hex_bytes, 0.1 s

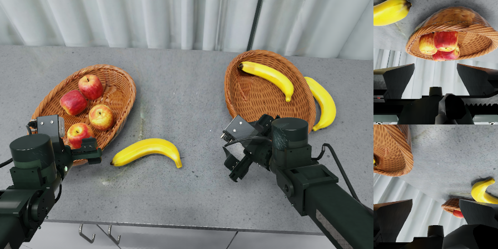R 122 608 357, -43 58 69, -64 35 -69, 73. L -264 600 339, -1 56 83, -99 10 -8, 79. Camera 737, 0 84 55, 100 0 0

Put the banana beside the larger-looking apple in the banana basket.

76D8438C96FC83C71B24D84C81A73180A6C0834074
